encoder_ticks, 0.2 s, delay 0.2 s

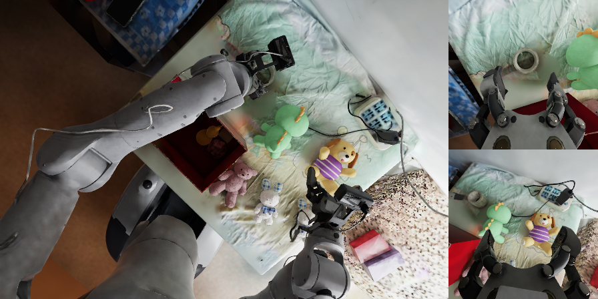R joints -89 -78 93 -126 -76 -3 63, 458 -241 196, 80 13 -58, 15 -99 -1, 121. L joints 33 -79 -44 -63 51 -3 -64, 581 59 115, 40 -27 -88, -57 -82 -1, 84. Camera 462 99 810, -15 -10 -98, 52 -85 1
1036,1156,3101,616,1186,2016,2768,121,2428,1146,1546,1328,2628,2019,1315,84

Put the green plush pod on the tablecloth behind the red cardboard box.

1036,1156,3101,616,1186,2016,2768,121,2582,1328,1488,906,2630,2255,1140,85
